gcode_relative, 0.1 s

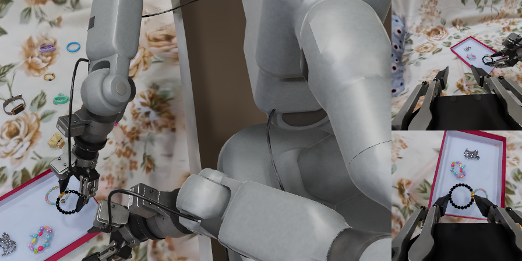R 477 116 70, 38 29 -88, 61 -80 0, 62. L 408 299 219, 71 -11 -70, -15 -99 0, 52. Camera 251 707 1146, -6 -57 -82, -99 10 0

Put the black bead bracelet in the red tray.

T1 G91 G1 X1.3 Y4.6 Z-5.2 A0.0 B0.0 C-0.1 S55.3
T2 G91 G1 X0.0 Y0.0 Z0.0 A0.0 B0.0 C0.0 S53.1
